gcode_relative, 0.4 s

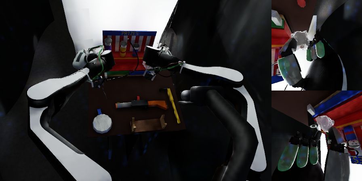R 560 -106 117, 79 36 -49, -30 93 21, 29, tips 46 99 68, 47 45 73, 21 76 6, 35 73 -11, 48 72 -25. L 578 171 85, 63 -47 -62, 40 88 -26, 25, tips 32 -95 72, 31 -44 75, 20 -73 13, 36 -71 1, 49 -73 -16. Camera -34 159 800, 52 -20 -83, -16 -98 13

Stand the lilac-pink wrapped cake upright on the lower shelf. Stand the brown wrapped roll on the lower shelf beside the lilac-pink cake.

T1 G91 G1 X-37.4 Y-34.5 Z8.2 A-5.4 B0.6 C13.1 S35.5
T2 G91 G1 X2.1 Y-49.2 Z17.9 A0.5 B-0.3 C9.0 S0.0
